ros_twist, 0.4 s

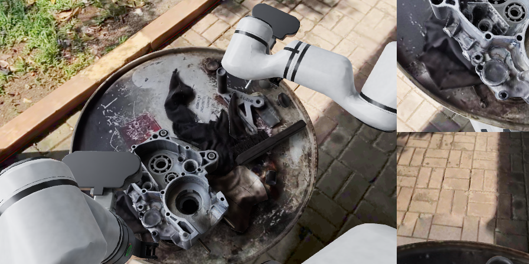R 499 -289 32, 27 -47 -84, -86 -50 0, 35. L 230 161 100, 0 0 -100, -46 -89 1, 21. Camera 142 83 644, 42 -20 -89, -43 -90 0

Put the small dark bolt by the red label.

right_twist: {linear: {x: -0.012, y: 0.001, z: 0.044}, angular: {x: 0.00, y: 0.00, z: 0.00}}
right_gripper: {position: 0.024}
left_twist: {linear: {x: 0.012, y: -0.008, z: -0.029}, angular: {x: 0.00, y: 0.00, z: 0.04}}
left_gripper: {position: 0.021}
